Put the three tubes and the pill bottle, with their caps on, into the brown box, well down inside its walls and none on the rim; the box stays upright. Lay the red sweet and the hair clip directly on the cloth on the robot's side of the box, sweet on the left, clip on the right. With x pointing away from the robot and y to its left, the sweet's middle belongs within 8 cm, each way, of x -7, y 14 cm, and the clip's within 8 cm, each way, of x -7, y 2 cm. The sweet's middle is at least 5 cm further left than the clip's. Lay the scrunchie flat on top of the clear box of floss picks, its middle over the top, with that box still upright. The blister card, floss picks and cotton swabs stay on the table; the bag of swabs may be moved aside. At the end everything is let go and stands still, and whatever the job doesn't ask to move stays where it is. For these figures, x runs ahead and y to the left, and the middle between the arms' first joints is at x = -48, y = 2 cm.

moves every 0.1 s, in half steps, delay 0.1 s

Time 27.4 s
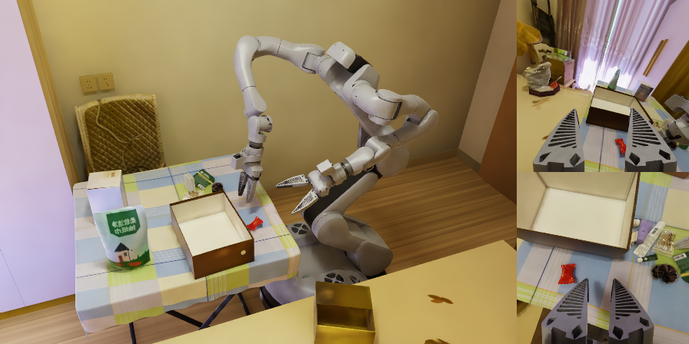C535 R485805644481597485445502583053e487676727 L525766589411534470459470586119e674718657

R466494529497508499500
R463496528497510499495
R449498536495516498495
R436500545494520497495
R457498526495512498500e506514543
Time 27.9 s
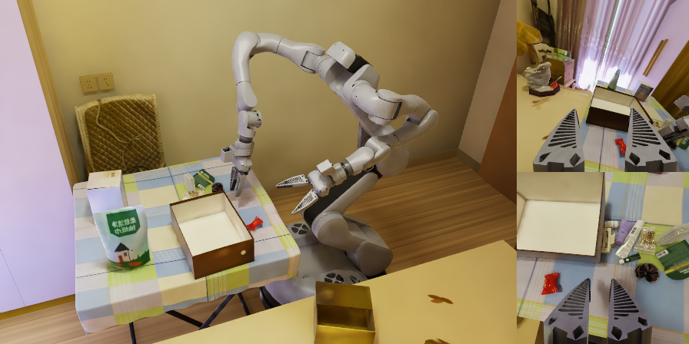C535 R474805654481597483455506589046e488676739 L525766589411534470459470586119e674718657

R453498519496514500493e506520536
R445504524495520496495
R432504529494522497500
R460502518496514497500
R460506515495514496500
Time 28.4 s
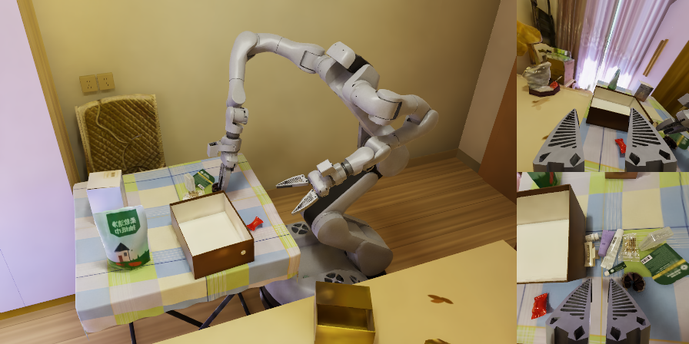C535 R460805659479596481468511594039e489679748 L525766589411534470459470586119e674718657

R443506514494520494500e504534519
R430506514494524494500e505542518
R463512516497514495500
R463510512495514496500
R446504503494518497500
